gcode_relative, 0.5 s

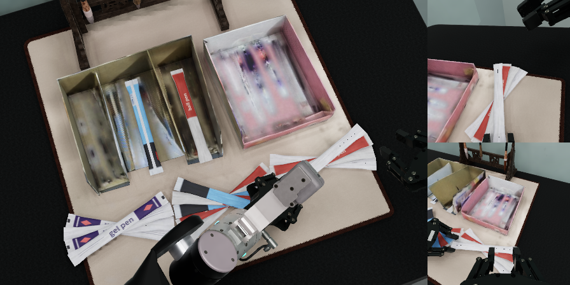R 383 -286 148, 78 41 -47, 47 -88 1, 28. L 389 -137 34, 38 -67 -63, -91 -40 -12, 27. Camera 179 49 1000, 31 -9 -95, -28 -96 0

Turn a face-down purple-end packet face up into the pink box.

T1 G91 G1 X0.0 Y0.0 Z0.0 A0.0 B0.0 C0.0 S27.7
T2 G91 G1 X0.3 Y-0.5 Z-2.1 A-0.2 B-0.1 C-0.1 S15.5
